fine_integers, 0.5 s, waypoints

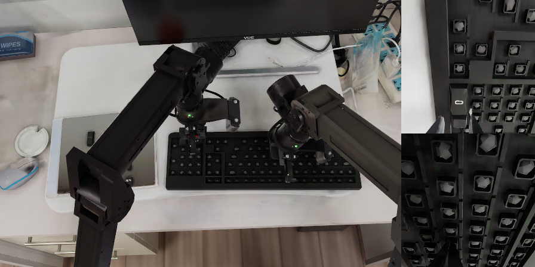R 317 -91 25, 0 24 -97, -100 2 0, 0. L 363 86 55, -8 0 -100, -99 -6 8, 23. Camera 5 7 867, 40 7 -91, 0 -100 -8
31690,-9071,2467,-20687,21140,2586,0,36286,8645,5491,22413,-21183,-955,2318

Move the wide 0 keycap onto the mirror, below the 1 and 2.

31515,-8698,1665,-20824,21062,2815,0,35959,8854,2341,21692,-22020,-1167,2268
